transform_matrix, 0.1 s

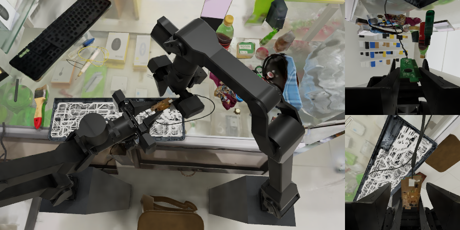R 244 15 148, -24 28 -93, -81 -58 3, 51. L 217 43 150, 59 -80 -15, 80 60 -4, 23. Camera -26 -10 785, 34 1 -94, 5 -100 1
right matrix: 0.536 -0.810 -0.237 0.244 -0.762 -0.585 0.278 0.015 -0.364 0.032 -0.931 0.148; gripper: 0.051
left matrix: -0.123 0.801 0.585 0.217 0.100 0.597 -0.796 0.043 -0.987 -0.039 -0.154 0.150; gripper: 0.023

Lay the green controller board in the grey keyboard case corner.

right matrix: 0.536 -0.810 -0.236 0.244 -0.762 -0.585 0.278 0.015 -0.363 0.031 -0.931 0.148; gripper: 0.052
left matrix: -0.119 0.801 0.586 0.218 0.100 0.597 -0.796 0.044 -0.988 -0.036 -0.151 0.150; gripper: 0.015
